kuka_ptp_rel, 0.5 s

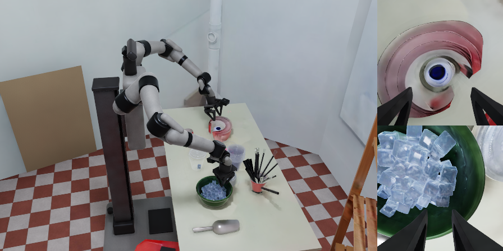R joints -43 73 -59 -93 -24 -18 -58, 388 -367 90, -2 0 -100, 86 51 -2, 27. L joints -67 46 -83 -91 71 38 -3, 456 161 126, 28 -25 -93, -66 -75 0, 66. Camera 63 -1591 1285, 11 82 -56, 99 -13 0

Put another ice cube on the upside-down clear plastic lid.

R: PTP_REL {A1 0.72, A2 -1.01, A3 -0.17, A4 0.28, A5 -0.73, A6 0.93, A7 0.48}
R: GRIP(27.1)
L: GRIP(66.0)
